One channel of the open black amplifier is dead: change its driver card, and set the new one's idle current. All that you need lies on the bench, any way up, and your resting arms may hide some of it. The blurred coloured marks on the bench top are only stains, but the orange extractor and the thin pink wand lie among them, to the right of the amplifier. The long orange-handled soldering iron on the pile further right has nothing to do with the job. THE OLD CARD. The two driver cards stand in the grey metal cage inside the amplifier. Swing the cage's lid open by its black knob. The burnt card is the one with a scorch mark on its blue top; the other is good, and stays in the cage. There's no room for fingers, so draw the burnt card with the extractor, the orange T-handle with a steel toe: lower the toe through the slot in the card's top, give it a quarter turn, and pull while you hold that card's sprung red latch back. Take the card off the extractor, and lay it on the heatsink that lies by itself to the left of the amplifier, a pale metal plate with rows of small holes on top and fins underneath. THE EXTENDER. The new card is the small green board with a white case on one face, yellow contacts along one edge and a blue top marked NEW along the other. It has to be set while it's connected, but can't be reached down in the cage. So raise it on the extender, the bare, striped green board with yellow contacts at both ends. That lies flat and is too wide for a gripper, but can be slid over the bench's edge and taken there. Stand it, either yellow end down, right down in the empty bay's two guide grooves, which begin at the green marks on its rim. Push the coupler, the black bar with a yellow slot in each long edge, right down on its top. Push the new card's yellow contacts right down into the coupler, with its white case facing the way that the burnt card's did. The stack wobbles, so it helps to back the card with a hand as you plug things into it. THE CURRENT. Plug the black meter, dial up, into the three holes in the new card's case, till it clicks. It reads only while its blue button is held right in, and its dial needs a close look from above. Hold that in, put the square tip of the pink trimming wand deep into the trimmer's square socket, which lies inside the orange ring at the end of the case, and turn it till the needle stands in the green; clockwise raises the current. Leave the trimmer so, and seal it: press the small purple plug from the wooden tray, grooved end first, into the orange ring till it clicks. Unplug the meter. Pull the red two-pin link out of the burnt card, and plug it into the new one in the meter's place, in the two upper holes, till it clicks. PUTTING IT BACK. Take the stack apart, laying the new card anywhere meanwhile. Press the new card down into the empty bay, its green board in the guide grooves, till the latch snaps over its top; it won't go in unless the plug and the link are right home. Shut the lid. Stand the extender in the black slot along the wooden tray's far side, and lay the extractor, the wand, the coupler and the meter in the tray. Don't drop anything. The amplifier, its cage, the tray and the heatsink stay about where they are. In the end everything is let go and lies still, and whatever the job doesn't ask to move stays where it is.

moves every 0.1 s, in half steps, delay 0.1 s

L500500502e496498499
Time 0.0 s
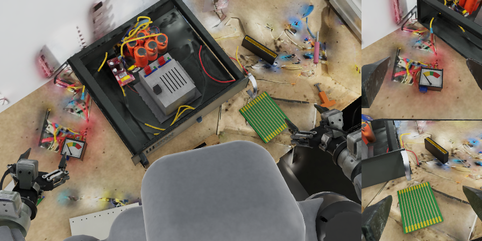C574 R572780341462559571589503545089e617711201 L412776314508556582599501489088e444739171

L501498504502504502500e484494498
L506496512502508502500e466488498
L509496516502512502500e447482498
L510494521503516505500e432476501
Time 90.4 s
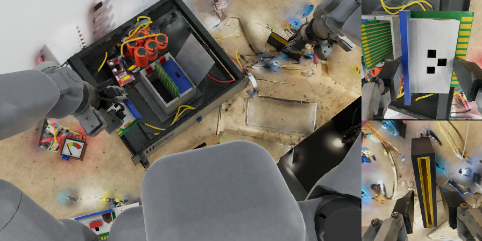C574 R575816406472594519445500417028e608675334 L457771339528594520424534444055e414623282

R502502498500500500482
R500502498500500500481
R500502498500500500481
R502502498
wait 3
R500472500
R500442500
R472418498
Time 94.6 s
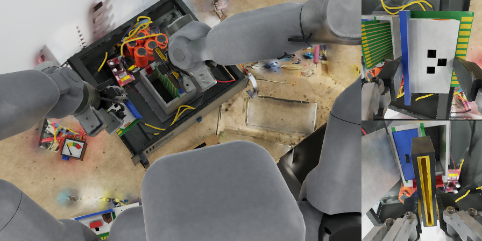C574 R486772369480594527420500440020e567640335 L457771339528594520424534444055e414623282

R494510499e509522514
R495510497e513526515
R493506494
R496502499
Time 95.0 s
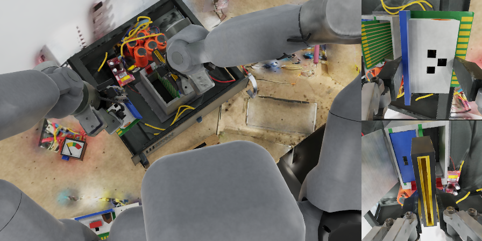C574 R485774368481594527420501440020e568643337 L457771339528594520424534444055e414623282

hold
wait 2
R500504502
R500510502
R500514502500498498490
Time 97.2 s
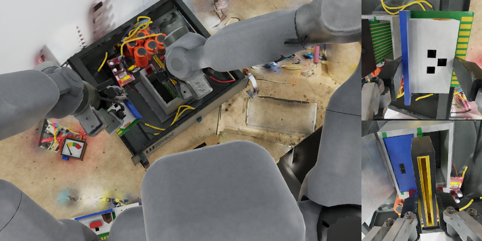C574 R484782369481594527421501439020e569653342 L457771339528594520424534444055e414623282

R500500500
hold
hold
hold
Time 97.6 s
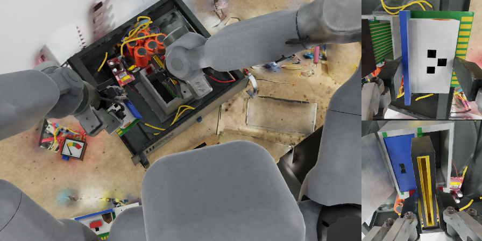C574 R484782369481594527421501439020e570653342 L457771339528594520424534444055e412624282

hold
R500500500500500500540 L508494510511500488490
R500500500500500500540 L516488518520500474490
R504480493500500500536 L517488514521498470490
R509460488500500500518 L518490512519498469490
R518450475502500502506 L519488515522500468490
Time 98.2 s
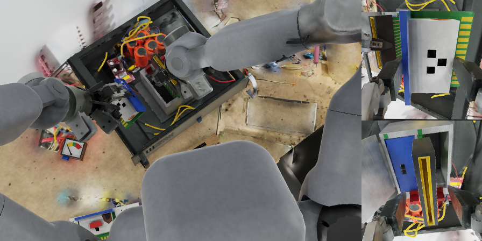C574 R485780368481594527420501439057e571652341 L460768343543584533432554451055e402629277

R526452467503500503500 L517490516522500468490
R540474451505500505500 L515492516519498471490
R545492445507500506500 L511492517516498475490
R549506445503500503500 L510494512513500480490
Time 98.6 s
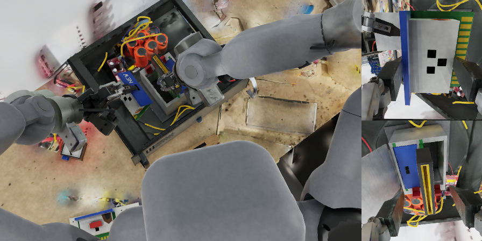C574 R490773361478593530420501440060e580648337 L464765347560567544446574461055e390639273

R547506445503500505500e552508487 L507494514515498481490
R551504446505502505500e559512484 L511490515517498477490
R548506443503502505500 L511492513513500478490
R526504467 L515490518515500477490
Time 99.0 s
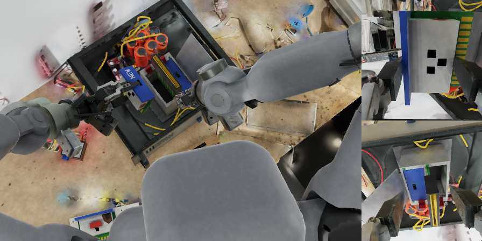C574 R500774351475591534419500441060e589649335 L466764349569552551458585470055e383649272

R509502488 L518486522521500472490
L516488522523500470490
L516488522523498468490
L517488524522498468490
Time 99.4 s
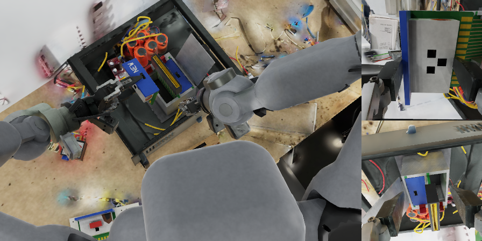C574 R502774349475591534419500441060e592649334 L470760354577529557476596484055e379662275

L519492523521500470490
L528500529517500477490
L535510528512500484490
L533506526509502488490
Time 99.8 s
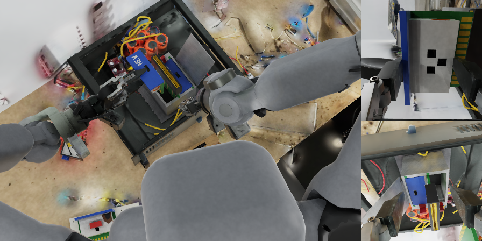C574 R502774349475591534419500441060e592649334 L474759359580506559495600497055e379676282

L519504517506502493490
L515504514
L517506514
L520504511
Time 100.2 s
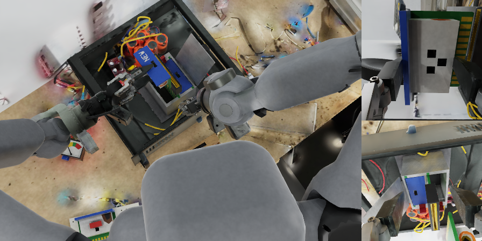C574 R502774349475591534419500441060e592649334 L478760362581501559499600500055e381682288

L514504509
L512504509
L510502508
L511502507
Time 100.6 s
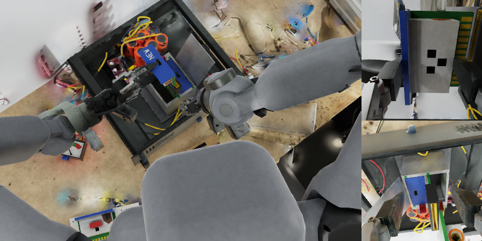C574 R502774349475591534419500441060e592649334 L481762364581501559499600500055e383683290

L513502507
L511502507
L505500503
hold
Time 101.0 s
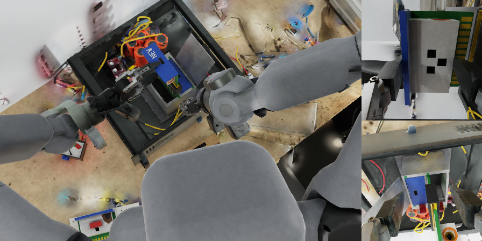C574 R502774349475591534419500441060e592649334 L482762365581501559499600500055e384684292

L504498501
L504498501
L504498501
L504496501
L504496501
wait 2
L500502500500498498490
L498508500
L498512498
L498508500
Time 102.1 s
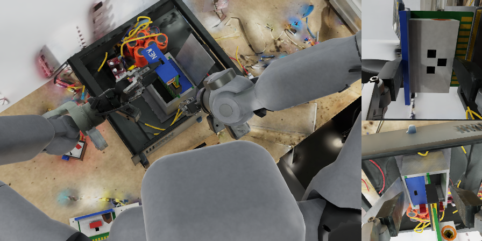C574 R502774349475591534419500441060e592649334 L482763365580500560500600500055e384686292

L500508500
L500510500
L500512500
L500512500
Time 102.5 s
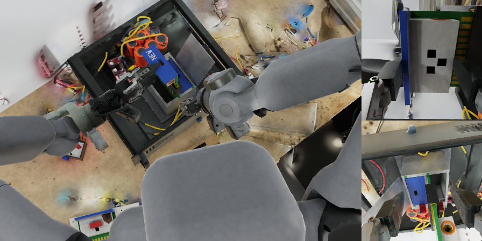C574 R502774349475591534419500441060e592649334 L482765365580500560500600500055e384687293

L500512500
L500510498
L500510500
L500512498
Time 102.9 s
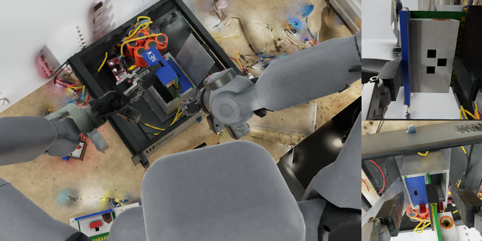C574 R502774349475591534419500441060e592649334 L482767365580500560500600500055e385689294

L500514498
L498518498
L498518498
L500514498
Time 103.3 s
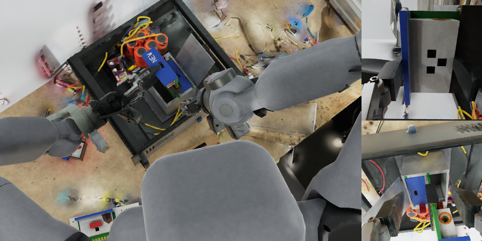C574 R502774349475591534419500441060e592649334 L482769365580500560500600500055e385690294

L500510498
L498510498e508502510
L498510498e506500510
L498510498
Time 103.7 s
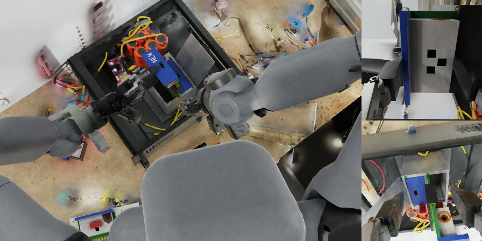C574 R502774349475591534419500441060e592649334 L482769365580499560501600501055e386691295

L498508498
L498508498
L498510498
L498510498
L498508498
L498508498
L498510498
L498510498
L498508498
L498504498500500500521
L500500500500500500521
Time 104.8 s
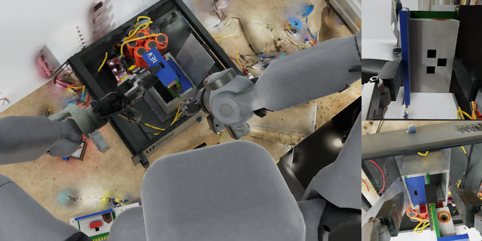C574 R502774349475591534419500441060e592649334 L482769365580499560501600501055e386691295

L481500485500500500519
L459502470500500500508
L442506456493496496500
L441506454487492493500
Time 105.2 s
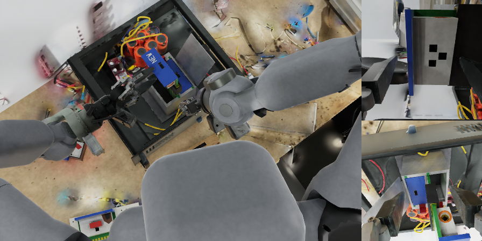C574 R502774349475591534419500441060e592649334 L477769362580498560501600501075e384690292

R490472506502498500500 L453504461482488490500
R481444512504498499500 L466504470478486487500
R476438517 L477502476482488488500
R462446524506498499500 L475502476482488488500
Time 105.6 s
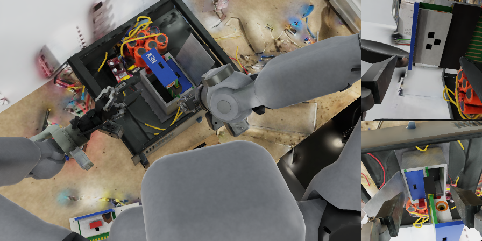C574 R500768349475590535420501440060e591646332 L468769356574500567509599490075e378688284

R452450530506500499500 L471502475479486485500
R453458528508498500500 L477504476480488487500
R448470529508498502500 L479504477482488488500
R440480530506498501500 L475502476481486485500
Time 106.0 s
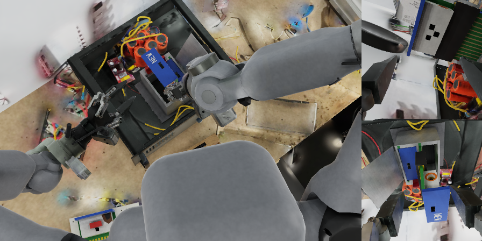C574 R492760355476589539420504440060e586641332 L463769352568502574520596479075e375687277

R442486528 L477504476480488487500
R468494513 L473504474478486487500
R491500504 L467504472475482482500
L465510465474480480500
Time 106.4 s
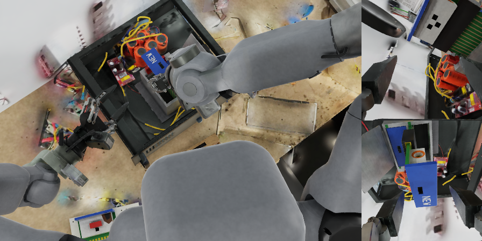C574 R484757359475588541420505440060e579640333 L457770348560506580532590469075e372685269

L465514465473480482500
L465518465471480481500
L466518468474482480500
L466524468474482480500
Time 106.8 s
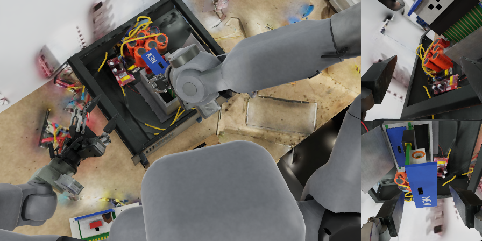C574 R484757359475588540420505440060e579641333 L449773342549515586549577459075e369684259

L462530467473480482500
L465536465474480480500
L467540466474480480500
L465546465473480482500
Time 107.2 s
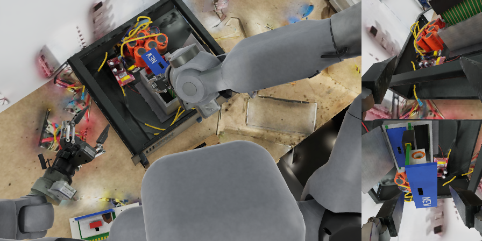C574 R484757359475588540420505440060e579641333 L441779337539525589565561454075e368683250

L467546466474480480500
L467548466474480480500
L464548467475480482500
L464548467475480482500
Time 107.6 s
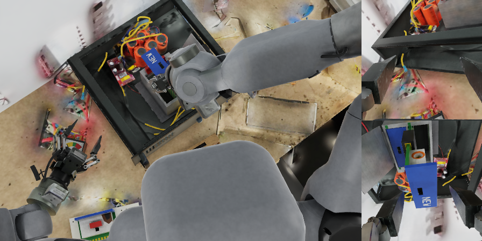C574 R484757359475588540420505440060e579641333 L433789331530537588579542455075e368683246

L465548465473478482500
L462548467473478482500e499500469
L466546468476480480500e500500465
L465542472479482483500
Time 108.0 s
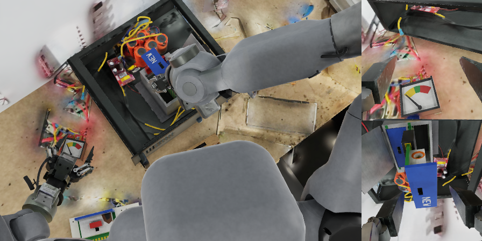C574 R484757359475588540420505440060e579641333 L426799324522550584590523462075e368682243

L469536475482484488500
L476530478484488488500e499500475
L489518487491494494500e501504467
L483514492493494496500
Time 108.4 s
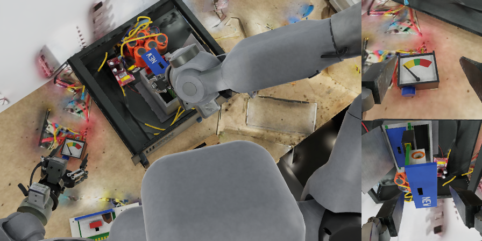C574 R484757359475588540420505440060e579641333 L421805320519558579595510470075e368682240

L488514491493494494500
L488514489493494494500e500504480
L490514488493494494500e502506474
L490512492495496497500
